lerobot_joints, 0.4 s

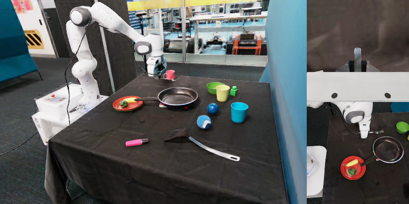R joints 21 -1 -2 -134 0 134 68, 476 168 105, 0 0 -100, 6 100 0, 13. Camera 1009 -917 558, -42 78 -47, 90 44 -9
{"j1.pos": 21.5, "j2.pos": -1.3, "j3.pos": -2.2, "j4.pos": -134.0, "j5.pos": 0.1, "j6.pos": 134.4, "j7.pos": 68.3, "grip.pos": 16}

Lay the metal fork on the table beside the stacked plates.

{"j1.pos": 20.1, "j2.pos": -10.8, "j3.pos": -3.4, "j4.pos": -146.0, "j5.pos": -0.5, "j6.pos": 137.4, "j7.pos": 65.1, "grip.pos": 0}
